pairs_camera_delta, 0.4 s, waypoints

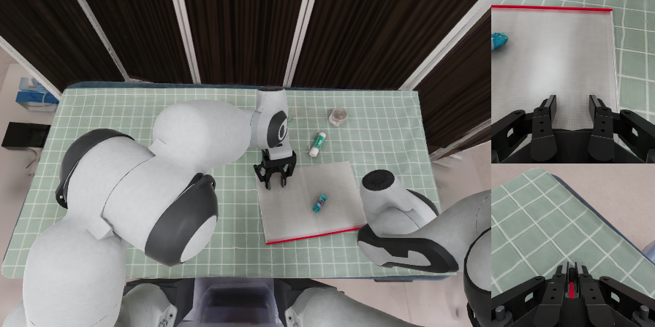R 443 245 827, 42 63 65, -65 71 -27, 9. L 100 67 885, 10 81 58, -98 19 -8, 41. Camera 878, 2 -33 -94

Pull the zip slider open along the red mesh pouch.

R: position x=+1 y=+0 z=+0 rotation rx=-0.1 ry=+0.2 rz=+0.1 grip=+21 | L: position x=-2 y=-1 z=+6 rotation rx=+0.5 ry=-0.1 rz=+0.0 grip=+1
